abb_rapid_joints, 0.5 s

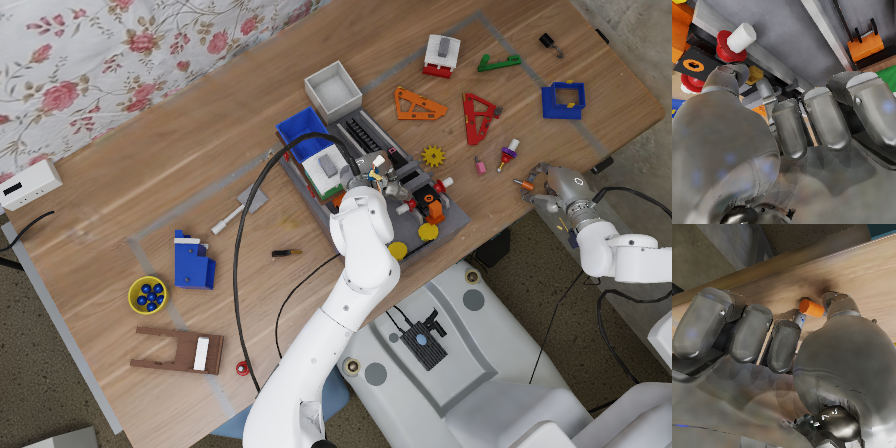R joints -94 -53 -15 -141 18 -68 -51, 333 -318 9, 30 14 -94, -44 90 -1, 25, tips -61 -144 236, -58 -178 236, -29 -143 139, -8 -143 134, 11 -149 126. L joints 4 46 63 -125 8 51 -45, 462 -22 188, -41 -24 -88, 91 -6 -41, 12, tips -59 156 217, -60 177 219, -33 153 124, -12 156 120, 8 161 112. Camera 275 271 1205, 20 -14 -97, -58 -81 0
T_ROB_R: MoveAbsJ [-93.8,-52.6,-15.1,-141.3,18.3,-68.1,-50.7], vmax, fine, tool0;
T_ROB_R: g_MoveTo 24.8;
T_ROB_R: Set_thumb [-60.9,-143.9,235.6];
T_ROB_R: Set_index [-57.6,-177.7,236.2];
T_ROB_R: Set_middle [-29.1,-142.8,138.9];
T_ROB_R: Set_ring [-8.3,-143.4,134.2];
T_ROB_R: Set_little [11.4,-148.9,126.0];
T_ROB_L: MoveAbsJ [4.3,45.6,63.4,-125.3,7.9,51.0,-44.7], vmax, fine, tool0;
T_ROB_L: g_MoveTo 11.7;
T_ROB_L: Set_thumb [-59.5,156.1,217.2];
T_ROB_L: Set_index [-59.9,177.5,219.3];
T_ROB_L: Set_middle [-33.0,153.5,123.7];
T_ROB_L: Set_ring [-11.5,155.7,119.6];
T_ROB_L: Set_little [8.1,161.4,112.4];

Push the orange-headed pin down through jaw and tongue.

T_ROB_R: MoveAbsJ [-93.8,-51.1,-15.0,-141.2,14.9,-69.3,-48.0], vmax, fine, tool0;
T_ROB_R: g_MoveTo 0.0;
T_ROB_R: Set_thumb [-57.2,-150.1,233.2];
T_ROB_R: Set_index [-54.9,-170.2,233.7];
T_ROB_L: g_MoveTo 0.0;
T_ROB_L: Set_thumb [-59.8,155.6,217.4];
T_ROB_L: Set_index [-60.0,177.7,219.4];
T_ROB_L: Set_middle [-33.0,153.5,123.6];
